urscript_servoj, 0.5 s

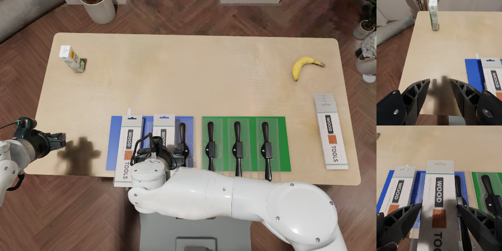R joints -11 -92 -15 -81 139 -2 -73, 435 138 82, 51 4 -86, 7 -100 0, 73. L joints 10 -2 6 -96 -101 43 15, 450 470 140, 50 3 -86, 6 -100 0, 42. Camera 293 32 854, 29 3 -96, 7 -100 -1
servoj([-0.1964, -1.6091, -0.2664, -1.4135, 2.4269, -0.0341, -1.2728]) # right
rq_move(18) # right
servoj([0.1702, -0.0305, 0.1002, -1.6721, -1.7579, 0.7440, 0.2577]) # left
rq_move(120) # left

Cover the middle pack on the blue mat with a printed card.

servoj([-0.2329, -1.6883, -0.2864, -1.3175, 2.4085, -0.0230, -1.2441]) # right
rq_move(39) # right
rq_move(119) # left
